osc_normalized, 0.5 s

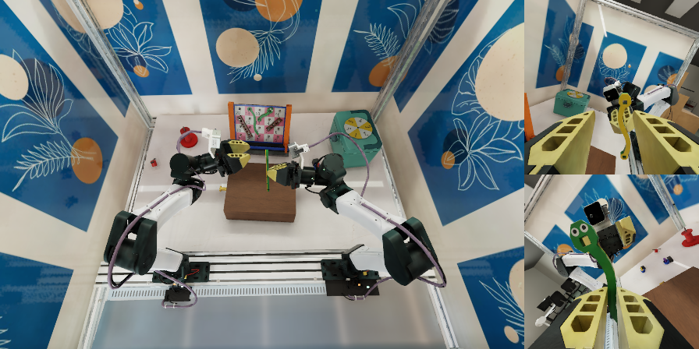R 242 -20 305, 8 100 6, 73 -2 -68, 9. L 284 51 361, 13 -96 23, -94 -4 35, 47. Camera -146 7 973, 50 0 -87, -2 -100 -1

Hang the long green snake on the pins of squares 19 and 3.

[0.185, -0.004, 0.048, -0.001, -0.021, -0.218, 1.00, 0.274, 0.172, -0.102, 0.057, -0.023, 0.216, -0.04]
